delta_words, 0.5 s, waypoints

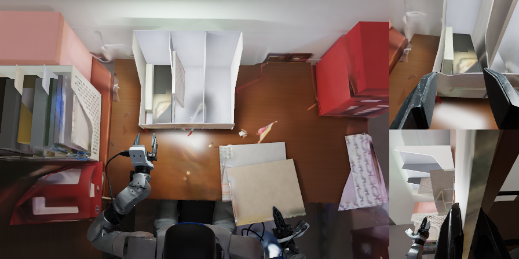R 286 1150 -72, -29 10 95, 2 99 -10, 7. L -161 1023 170, 4 25 97, 99 -11 -1, 45. Camera 1176, 0 98 19, 100 0 0

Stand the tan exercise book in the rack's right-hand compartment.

R right 2 up 31 away 15 tipaway 4 ccw 1 tipright 4 close 7 L right 0 tipaway 0 open 1
